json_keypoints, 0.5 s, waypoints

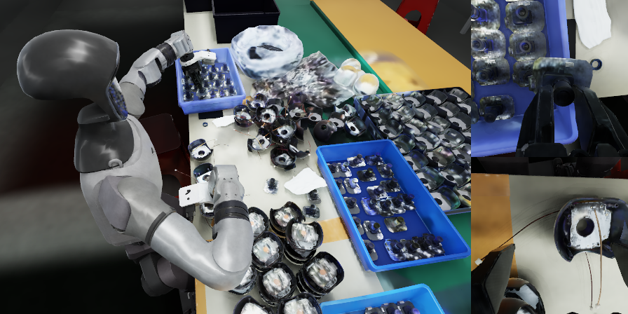R 157 -69 79, -16 17 -97, 17 98 14, 80. L 248 408 126, 24 -15 -96, -29 -95 8, 15. Camera 105 -407 697, 21 61 -77, 94 -33 0
{"right": {"points": [175.9, -89.3, 195.2, 148.4, -117.9, 71.4, 165.1, -20.1, 85.6]}, "left": {"points": [219.5, 427.0, 240.7, 243.3, 391.5, 127.2, 253.5, 425.4, 124.3]}}

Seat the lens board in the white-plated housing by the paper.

{"right": {"points": [175.9, -89.2, 195.2, 148.1, -118.3, 71.3, 165.0, -19.6, 85.7]}, "left": {"points": [266.0, 347.6, 225.4, 319.0, 250.6, 177.7, 334.8, 262.7, 174.8]}}
